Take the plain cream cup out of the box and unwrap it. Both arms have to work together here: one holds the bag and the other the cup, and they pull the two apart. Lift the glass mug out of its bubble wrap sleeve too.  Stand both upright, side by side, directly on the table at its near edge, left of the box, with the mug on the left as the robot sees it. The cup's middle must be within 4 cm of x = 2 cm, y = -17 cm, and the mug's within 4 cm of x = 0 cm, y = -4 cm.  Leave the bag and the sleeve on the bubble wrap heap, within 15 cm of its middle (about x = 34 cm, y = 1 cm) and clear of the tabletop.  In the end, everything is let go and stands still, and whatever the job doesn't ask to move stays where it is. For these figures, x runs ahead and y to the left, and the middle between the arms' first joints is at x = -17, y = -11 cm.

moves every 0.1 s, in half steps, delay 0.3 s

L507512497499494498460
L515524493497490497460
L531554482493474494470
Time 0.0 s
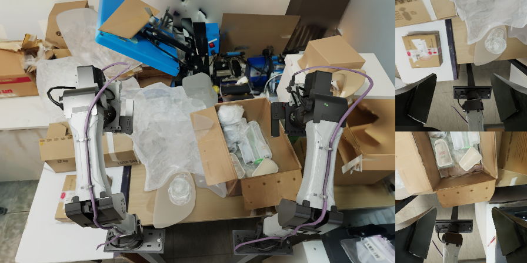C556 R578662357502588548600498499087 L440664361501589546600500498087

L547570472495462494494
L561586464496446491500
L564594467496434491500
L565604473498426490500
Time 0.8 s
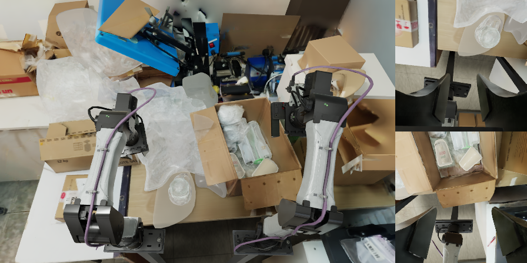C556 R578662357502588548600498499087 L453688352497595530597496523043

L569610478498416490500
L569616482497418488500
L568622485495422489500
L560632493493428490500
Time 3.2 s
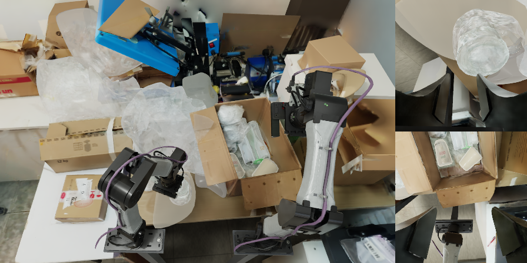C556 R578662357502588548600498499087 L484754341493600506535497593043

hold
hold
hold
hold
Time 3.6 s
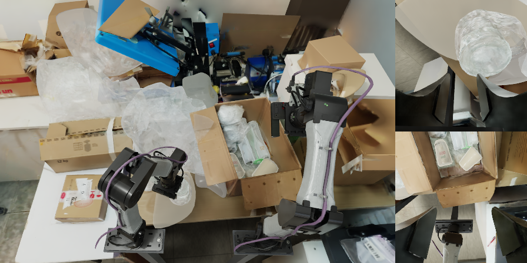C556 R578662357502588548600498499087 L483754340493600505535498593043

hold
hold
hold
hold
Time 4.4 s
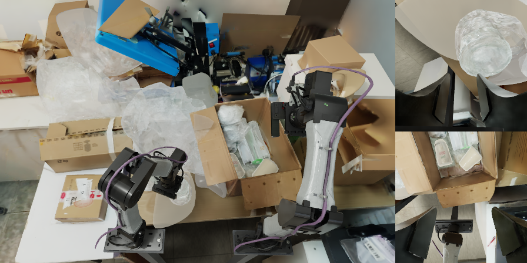C556 R578662357502588548600498499087 L483754340492600505535498593043

L499534498
L502550504
L504558509
L507556516507500497500
L512542523508500494500
L513530525510500493500
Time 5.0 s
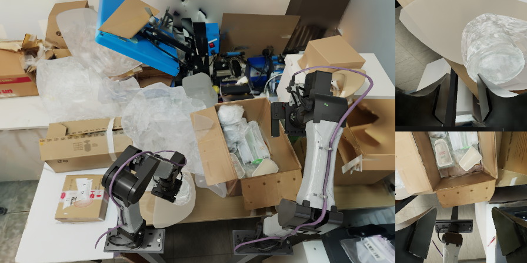C556 R578662357502588548600498499087 L482759337491600502535502593043

L512516523508500494500
L512508517506500495500
L510506513505500498500
L508506512
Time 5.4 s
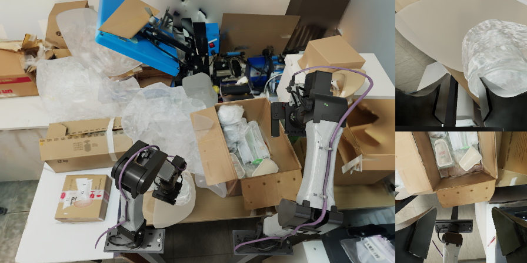C556 R578662357502588548600498499087 L482765337491600502535502593043

L507506510
L505504511
L504504509
L504502509
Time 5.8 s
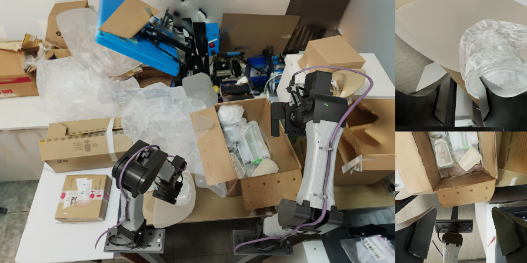C556 R578662357502588548600498499087 L482766338492600503535500594043

L502500505
L502500504
hold
hold
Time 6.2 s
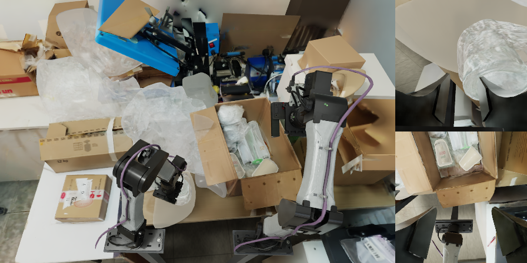C556 R578662357502588548600498499087 L483766339492600504535499593043

hold
hold
R500500500500500500460 L501498502500500500460
R500500500500500500460 L501498502500500500460
R500500500500500500474 L501498502500500500476
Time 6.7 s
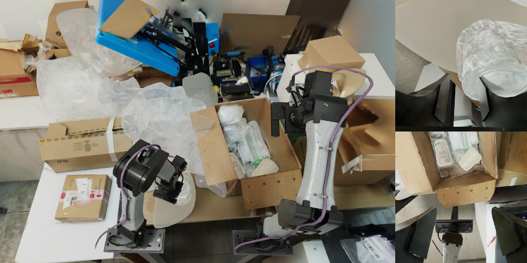C556 R578662357502588548600498499087 L483766339492600505535498593043

L500500500500500500495
L500500500500500500495
L500500500500500500495
hold
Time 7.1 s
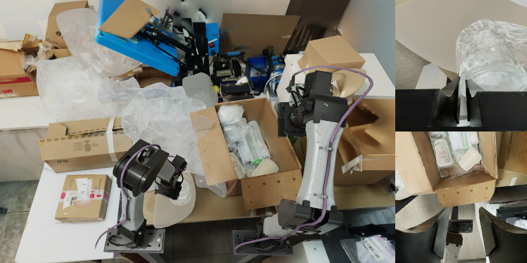C556 R578662357502588548600498499047 L483766340493600505535498593006

R488508497500494500500
R474518492500490500500
R442540482501476502500
R413550473503466501500
R388556465508456503500
R378560467512450503500
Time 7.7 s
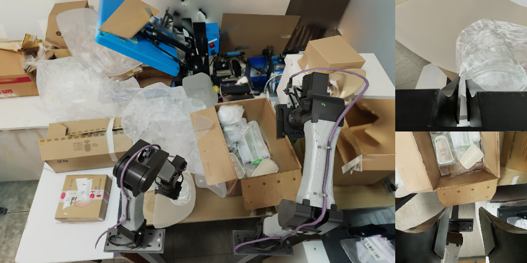C556 R576666357500590544600499502047 L483766340493600505535498593006

R375568470511450506500 L500488500
R375570475512452508500 L500476500
R372572478510454509500 L500444500
R370572479511454510500 L501412502
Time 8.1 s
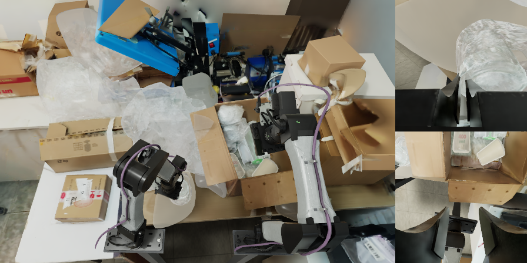C556 R561676350491591540597499524047 L483766340493600505535498593006

R370570479509456511500 L498378505
R370570479510456513500 L489366500
R368570478510456513500 L450388481
R363574478508456514500 L413412467493502503495
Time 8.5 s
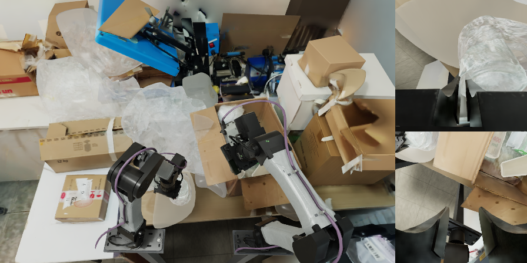C556 R538693342477592533583501556047 L483760340493600505535498593006

R359580480504454514500 L369452456491502504495
R359582478504454514500 L348478445491508504495
R362586481502454514500 L341498439492512501495
R367590483503454516500 L348500443496520500495
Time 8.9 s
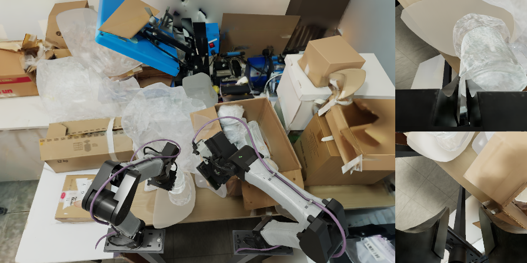C556 R521705336467591527567502574047 L479744342494599509533493594006

R387606498503460516500 L363498458499524498495
R403620508505462515500 L375496466503528497495
R417630520505466515500 L411496476505530498495
R419634525505466515500 L439496490507528497495
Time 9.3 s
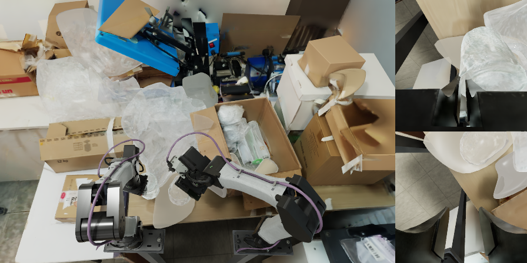C556 R501723331461591515546506589047 L448742335491600504524498597006

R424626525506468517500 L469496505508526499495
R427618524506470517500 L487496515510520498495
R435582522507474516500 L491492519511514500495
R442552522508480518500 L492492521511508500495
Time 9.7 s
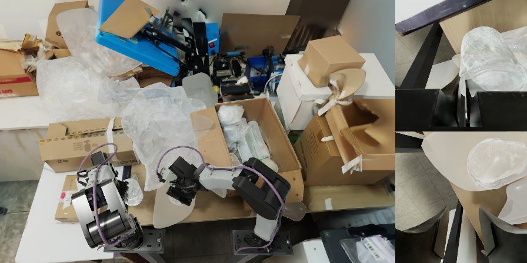C556 R493744332459591508535508594047 L434742329492600503527500596006

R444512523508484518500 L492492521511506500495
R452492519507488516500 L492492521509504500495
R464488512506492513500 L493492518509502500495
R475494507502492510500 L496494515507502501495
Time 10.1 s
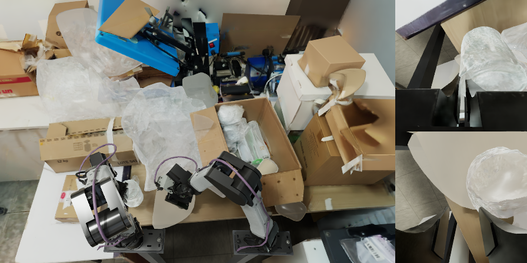C556 R488763334458591502524509597047 L433742328494600503534499594006

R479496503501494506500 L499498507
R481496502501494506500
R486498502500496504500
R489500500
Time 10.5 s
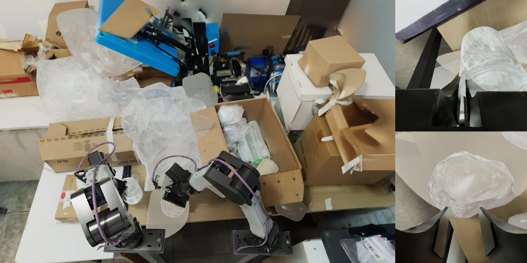C556 R485763336454589504522507597047 L432741331494600506536496593006

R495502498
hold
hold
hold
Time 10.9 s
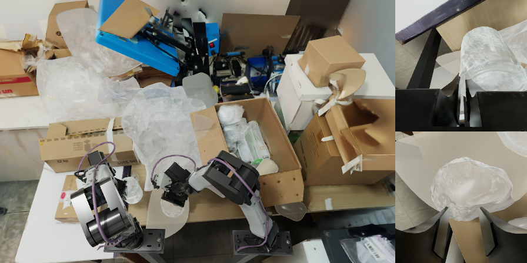C556 R483762336452588503520508598047 L432741331494600507536496593006

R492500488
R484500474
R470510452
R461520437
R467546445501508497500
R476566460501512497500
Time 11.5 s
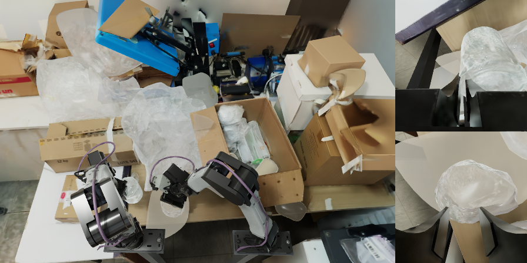C556 R481762333451587502517508598047 L432741331494600507536495593006

R491576489503514497500
R495572509504516500500
R492548517506514504500
R488528518507512506500
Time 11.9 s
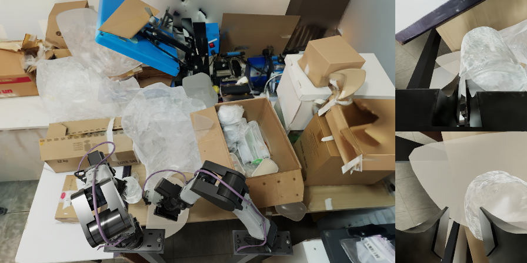C556 R476770322452588497513510599046 L432741331494600508536495593006

R488508518506510504500
R490500517505510502500
R495500513504510500500
R502502510504510498500
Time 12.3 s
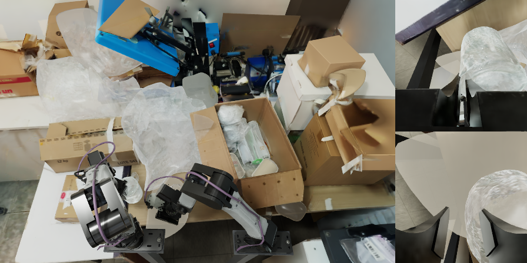C556 R476779321452588498515510598046 L432741331494600508536495593006

R506504508503510497500
R508504507503510497500
R507504506501508497500
R506504504
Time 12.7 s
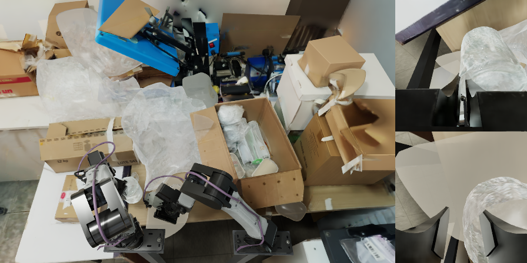C556 R474779323451587500515509598046 L432741331493600508536495593006

R505502502
R504502500
R504502500
R504502498
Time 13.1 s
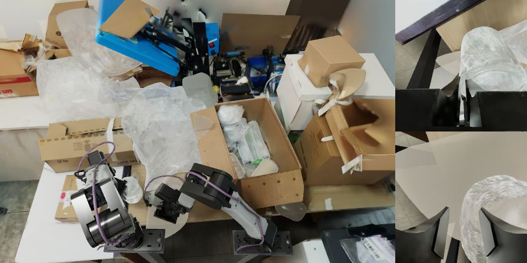C556 R474779323451587502518508598046 L432741331493600508536495593006

R504500498
R504502498
R504502498
R504502498
R504502498
R504502498
R504502498500498500460
R504502498500498500460
R504502498500500500470
R505502498499500498493
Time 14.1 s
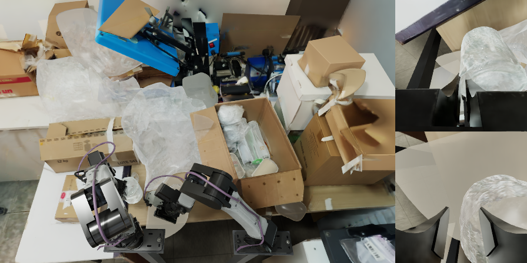C556 R474779324451587503519508598038 L432741331494600507536495593006

R506502499501500497493
R506502499499500498493
R505502498
R505502498
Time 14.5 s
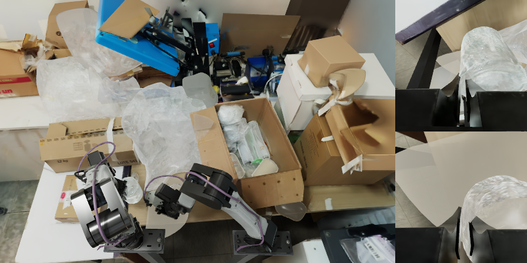C556 R474779324451587503519507598008 L432741331494600507536495593006

R505502498
R505502498
R505502498
R505502498
R505502498
R505502498
R505502498
R505502498
R504502498
R504502498
R504502498
R504488498
R502474499
R499436503
R495400504
R483358510
R462326519504500509493
R457312521505498511493
R454308525504498509493
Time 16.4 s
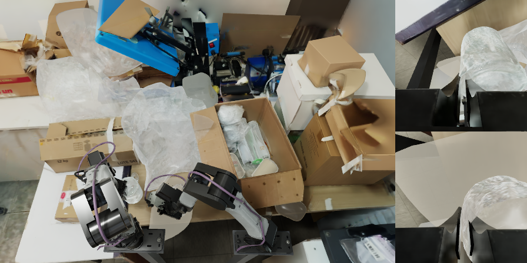C556 R478774322456590501519508598007 L432741331494600507536495593006

R456310529503502507493
R464314532502504505493
R469340558502520505493 L504500498
R474362584502534505493 L506502499
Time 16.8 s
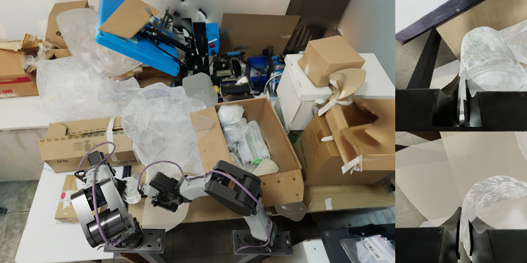C556 R474751324454589502519508598007 L432741331494600507536495593006

R474394623502554505493 L532510494
R470416649504568505493 L555516491
R465442667503576503493 L596526484498498501495
R469460667502580499493 L616532481498492501495
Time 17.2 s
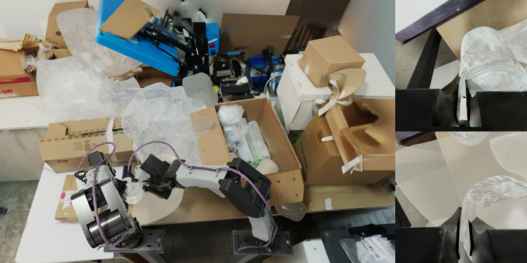C556 R469731332454589505527508596007 L433742331494600507536495593006

R473464665503582501493 L630538481499488503495
R473460665503584503493 L632540482499480503495
R480480656506578504493 L631544490502474504495
R486506646505574502493 L629548495502470504495
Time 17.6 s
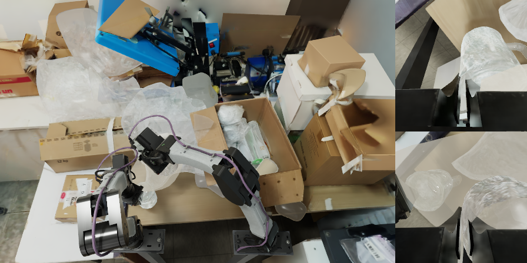C556 R463725357460589522559507580007 L450746327495600506544497590006

R499546616503560501493 L613562498502468504495
R502568598503550501493 L597570507504468505495
R505566570503536501493 L572568523510470502495
R494546560507526506493 L555562535513474499495
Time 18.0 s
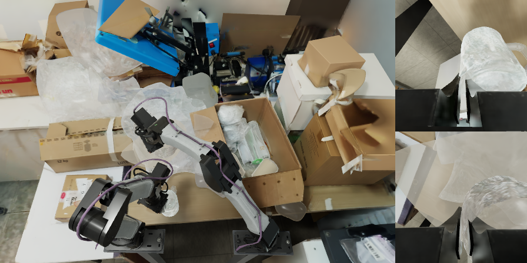C556 R458727380470588536584507554007 L473753321495600503548500588006

R487514550512516508493 L538542540514480496495
R482492543514512511493 L523528536512486497495
R483490540513508510493 L515514528511492500495
R482490539513508510493 L509510520507496501495
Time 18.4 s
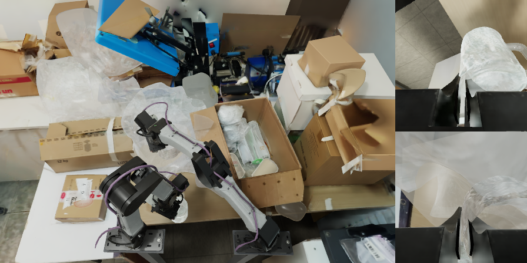C556 R460742387480591536591504540007 L482764318492600500540503592006

R484490538513506510493 L501508513504496505495
R485488535511506510493 L500508509502498505495
R485488535511506510493 L497508508501498506495
R484488533510506509493 L496508506501498506495
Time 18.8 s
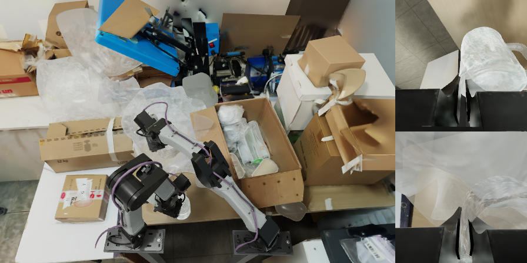C556 R460742388480591537592504539007 L485765321495600504536498593006

R485488531510506509493 L498506505
R488490523508504507493 L497504503
R494492511504502505493
R496494506
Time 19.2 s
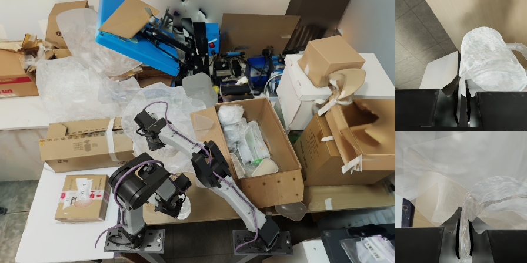C556 R459742389480590539592504538007 L485766322494600504536498593006

R498496501
R499496498
R499496498
R499496498
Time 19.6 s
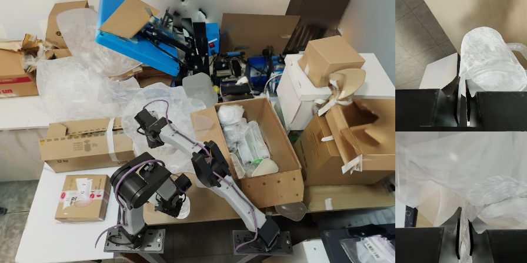C556 R458742393478588542593506536007 L484766322492600505535498594006

hold
R499496498
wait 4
R499496498500500500540 L500500500500500500539
R499496498500500500540 L502498499500500500539
R501482497500500500540 L499492498500500500529
R501470497500500500540 L498488496
R507434492500500500537 L494458496
R515406485499500498520 L489430496
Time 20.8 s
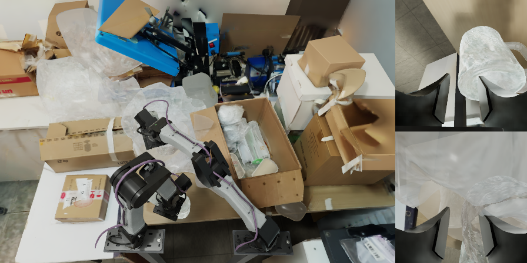C556 R458742393478588542593506536045 L485766323493600505535498594043

R535382471 L477398493
R551354462498502496500 L460388483495502504500
R582354457498510495500 L445412470489502509500
R608364458499518494500 L441438461486504513500
